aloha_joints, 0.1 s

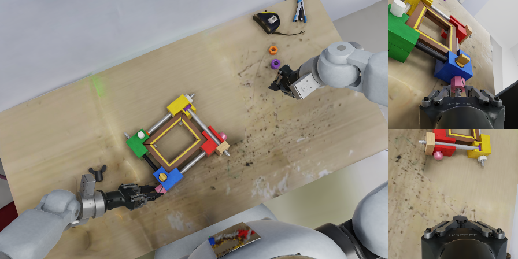R joints -7 10 -62 109 0 -9 -39, 392 -317 139, 28 27 -92, 92 19 34, 0. L joints 16 -37 86 -76 -75 -5 48, 262 110 25, -17 -85 -50, -75 -22 62, 30. Camera 145 41 1239, 20 -9 -98, -42 -91 0
[0.286, -0.648, 1.501, -1.321, -1.306, -0.088, 0.844, 0.29, -0.123, 0.183, -1.089, 1.900, -0.008, -0.159, -0.677, 0.00]

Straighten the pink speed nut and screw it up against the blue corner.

[0.271, -0.591, 1.512, -1.443, -1.222, -0.127, 0.703, 0.23, -0.123, 0.183, -1.089, 1.900, -0.008, -0.159, -0.677, 0.00]
